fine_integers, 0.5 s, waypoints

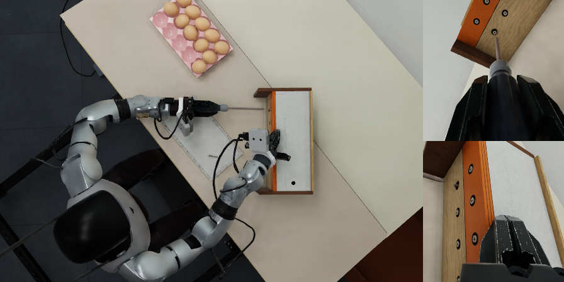R 475 -53 130, 79 35 -50, 60 -57 56, 0. L 372 106 67, 81 -58 -7, -34 -38 -86, 26. Camera 288 -3 1221, 2 3 -100, 83 -56 0
47494,-5292,12998,22082,13769,14828,0,37194,10646,6733,-14233,15571,-19209,2597

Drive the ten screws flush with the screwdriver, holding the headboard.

46927,-5353,11567,22549,13890,14417,0,37141,10367,7060,-25377,7410,-24331,0
